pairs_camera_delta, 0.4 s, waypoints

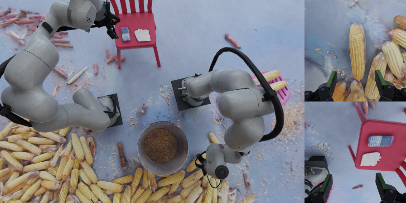R -204 -397 981, 25 14 96, -23 -95 20, 84. L 341 415 1189, -1 20 98, 65 75 -15, 77. Camera 1388, 0 -21 -98

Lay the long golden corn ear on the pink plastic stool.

R: position x=+0 y=+0 z=+0 rotation rx=-0.1 ry=+0.0 rz=+0.0 grip=-1 | L: position x=+2 y=+31 z=+120 rotation rx=-1.0 ry=+0.0 rz=-0.2 grip=-1
